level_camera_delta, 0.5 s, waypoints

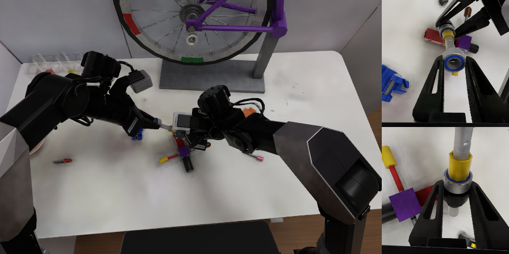R -29 620 273, -70 68 22, 8 -23 97, 26. L -94 538 262, 66 74 10, 50 -34 -79, 25. Camera 696, 0 91 42, 100 0 0

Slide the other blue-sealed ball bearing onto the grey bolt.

R500499500500500500474 L494501500502496506475
